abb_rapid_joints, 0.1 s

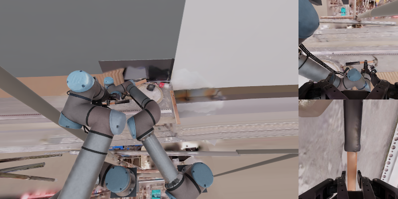R joints 123 -22 33 -108 -76 -62, 655 438 18, -3 27 -96, -99 -11 0, 30. L joints 72 -126 112 -101 -82 -15, 372 279 421, 45 -1 -89, 2 100 0, 88. Camera -76 61 967, 63 -3 -78, -5 -100 0
T_ROB_R: MoveAbsJ [123.2,-21.9,32.8,-107.7,-76.4,-61.6], vmax, fine, tool0;
T_ROB_R: g_MoveTo 30.0;
T_ROB_L: MoveAbsJ [71.6,-126.0,112.0,-101.4,-82.3,-15.1], vmax, fine, tool0;
T_ROB_L: g_MoveTo 87.6;

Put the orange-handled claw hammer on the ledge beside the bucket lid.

T_ROB_R: MoveAbsJ [123.2,-24.4,34.6,-106.9,-76.4,-61.6], vmax, fine, tool0;
T_ROB_R: g_MoveTo 0.0;
